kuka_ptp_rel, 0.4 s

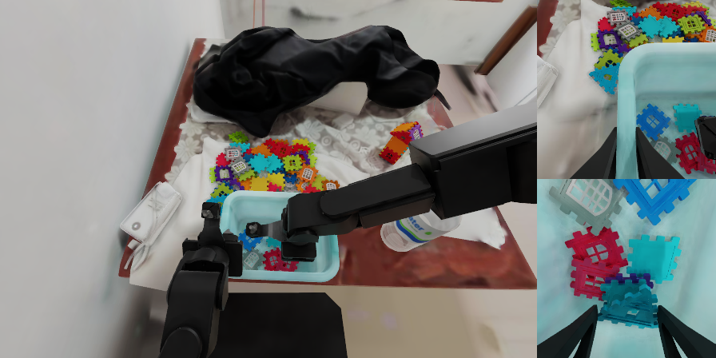R joints -58 21 116 -103 -53 -10 65, 361 -41 51, -1 0 -100, 100 -3 -1, 57. L joints -28 -3 -24 122 -11 19 -51, 362 114 120, 70 -3 -71, -4 -100 0, 16. Torso joints 0. Base. Camera 216 25 609, 50 -1 -87, 0 -100 1

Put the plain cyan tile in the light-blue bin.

R: PTP_REL {A1 1.93, A2 0.06, A3 -1.13, A4 1.55, A5 0.82, A6 0.93, A7 0.05}
R: GRIP(51.9)
L: GRIP(10.8)
